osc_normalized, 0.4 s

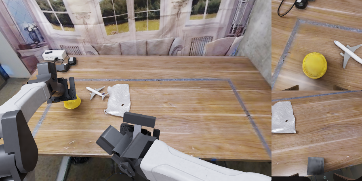R 289 15 115, 74 -18 -65, -22 -98 2, 74. L 523 366 95, 65 14 -75, 22 -98 1, 74. Camera 40 18 669, 69 2 -72, 2 -100 -1

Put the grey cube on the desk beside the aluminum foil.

[0.088, -0.027, -0.270, -0.003, 0.008, -0.037, -1.00, 0.193, 0.063, -0.038, 0.000, 0.000, 0.000, -0.99]
